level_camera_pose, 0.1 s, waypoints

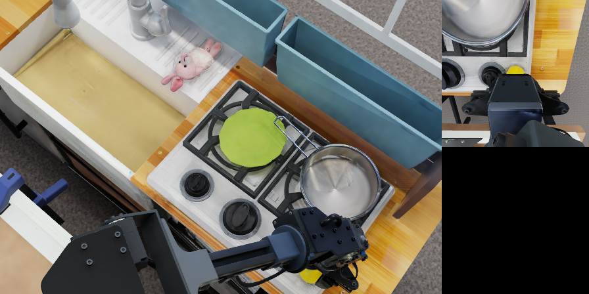R 121 721 122, -1 100 -1, 78 0 -62, 27. Camera 753, 0 93 38, 100 0 0
R530680281499600499578500438027

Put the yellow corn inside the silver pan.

R531671281500600499579500438000
